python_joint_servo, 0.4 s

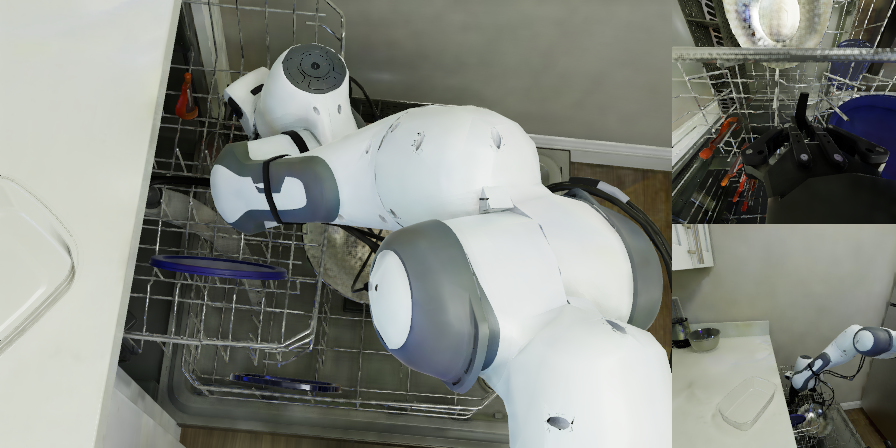R joints 4 68 18 -87 -11 156 -64, 622 265 -317, 0 22 -98, -100 8 2, 18. Camera 146 202 852, 34 -4 -94, -1 -100 4
arm.servo_j([0.062, 1.186, 0.323, -1.511, -0.184, 2.723, -1.125])
arm.gripper.move(0.018)

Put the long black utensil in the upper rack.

arm.servo_j([0.068, 1.198, 0.313, -1.501, -0.191, 2.734, -1.121])
arm.gripper.move(0.032)
